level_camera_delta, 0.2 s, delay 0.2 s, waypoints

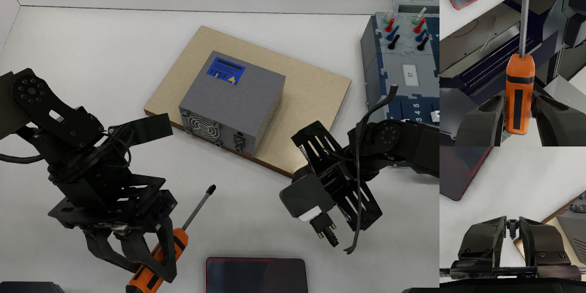R 107 552 194, -39 92 5, -50 -26 82, 13. L -84 406 64, 44 73 -52, 77 -61 -20, 24. Camera 677, -3 89 45, 100 4 0

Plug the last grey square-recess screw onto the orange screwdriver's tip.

R433441507514477527487 L500500500501500501476
